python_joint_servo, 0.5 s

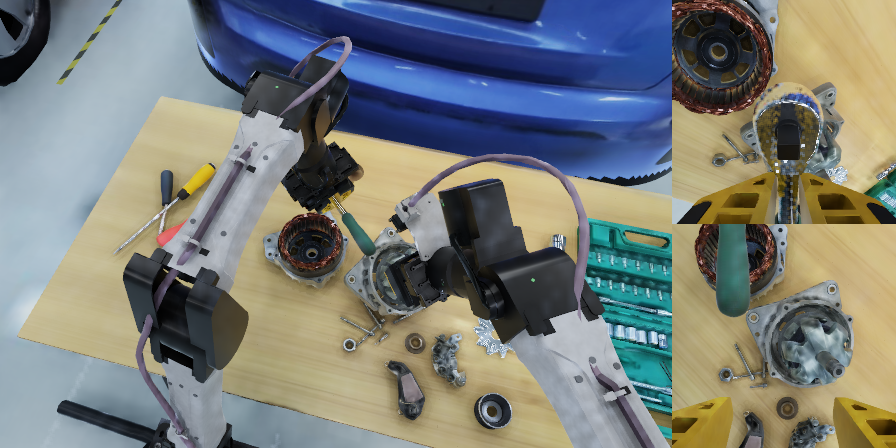R joints 32 90 88 -58 -7 -12, 317 -6 246, 36 38 -85, 72 -70 -1, 50. L joints -8 116 122 -87 12 -56, 404 139 223, 14 -22 -97, 71 -66 25, 10. Camera 47 37 824, 46 12 -88, 26 -97 0
right.servo_j([0.558, 1.563, 1.540, -1.011, -0.125, -0.202])
right.gripper.move(0.050)
left.servo_j([-0.143, 2.027, 2.130, -1.511, 0.207, -0.971])
left.gripper.move(0.010)

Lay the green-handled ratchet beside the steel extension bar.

right.servo_j([0.601, 1.573, 1.530, -0.954, -0.102, -0.165])
left.servo_j([-0.181, 2.033, 2.054, -1.439, 0.242, -0.991])
left.gripper.move(0.000)
